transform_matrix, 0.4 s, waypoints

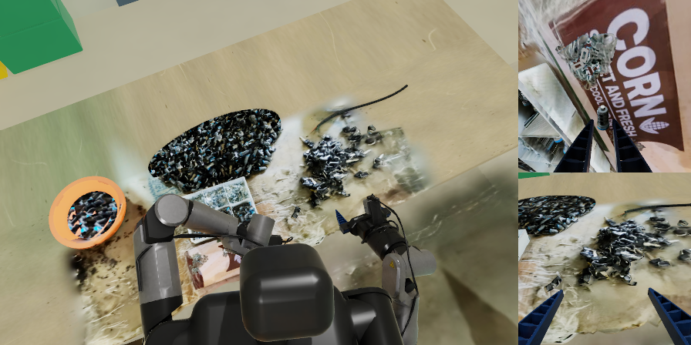R 342 -308 139, 78 24 -57, 26 -96 -4, 101. L 298 65 28, 24 17 -96, -97 11 -22, 21. Camera 13 6 1215, 41 -2 -91, -10 -99 -2
right matrix: 0.563 0.259 0.785 0.342 0.114 -0.965 0.236 -0.308 0.819 -0.044 -0.573 0.139; gripper: 0.101
left matrix: -0.065 -0.970 0.235 0.298 -0.980 0.106 0.168 0.065 -0.188 -0.219 -0.957 0.028; gripper: 0.021

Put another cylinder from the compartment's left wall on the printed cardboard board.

left matrix: -0.210 -0.977 0.026 0.353 -0.965 0.212 0.153 0.110 -0.155 0.007 -0.988 0.068
